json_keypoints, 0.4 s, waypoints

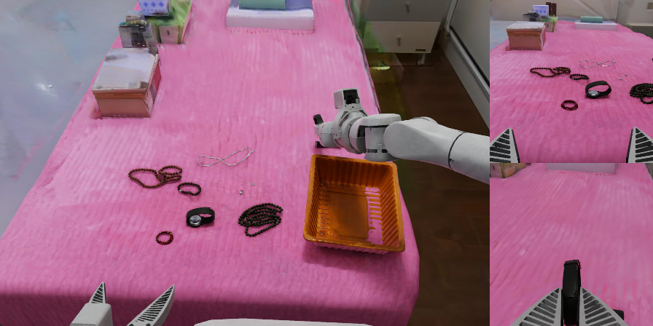R 824 -127 101, 79 20 -58, 22 -97 -4, 15. L 336 248 104, 92 -3 -39, -2 -100 3, 119. Camera -57 21 805, 72 5 -69, 5 -100 -2
{"right": {"points": [729.7, -151.7, 170.9, 820.3, -110.1, 101.8, 828.1, -144.6, 100.4]}, "left": {"points": [225.5, 251.3, 150.3, 334.7, 178.3, 106.0, 337.3, 317.1, 101.4]}}

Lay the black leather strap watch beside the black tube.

{"right": {"points": [777.6, -224.1, 163.2, 872.7, -192.4, 95.6, 874.3, -222.3, 90.5]}}
